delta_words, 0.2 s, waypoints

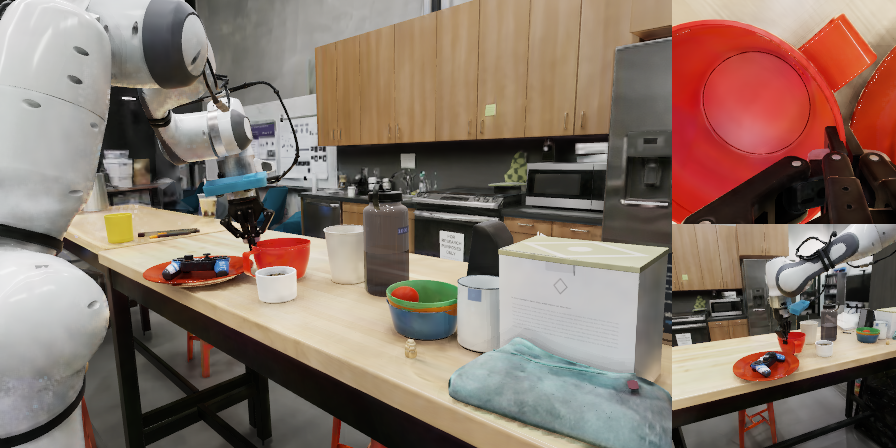R -203 210 1026, 13 99 -2, -99 13 1, 5. Camera 282, -1 15 99, 100 4 0

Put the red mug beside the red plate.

R right 3 up 2 away 1 tipaway 0 close 5
